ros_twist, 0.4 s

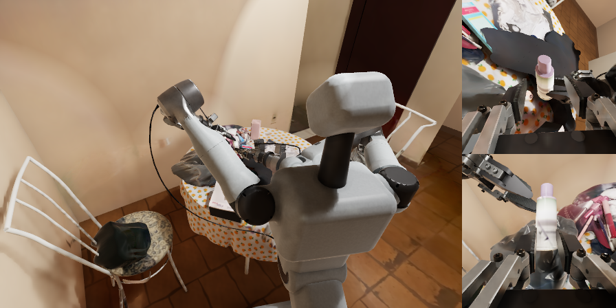R 477 174 172, 79 58 -20, 50 -80 -34, 25. L 504 204 202, -4 -80 -59, -56 -47 68, 45. Camera -443 329 821, 80 -11 -59, -13 -99 -1

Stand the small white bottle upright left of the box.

right_twist: {linear: {x: -0.001, y: 0.001, z: 0.000}, angular: {x: 0.00, y: 0.00, z: 0.00}}
right_gripper: {position: 0.000}
left_twist: {linear: {x: 0.000, y: -0.043, z: -0.032}, angular: {x: 0.01, y: -0.01, z: 0.01}}
left_gripper: {position: 0.042}
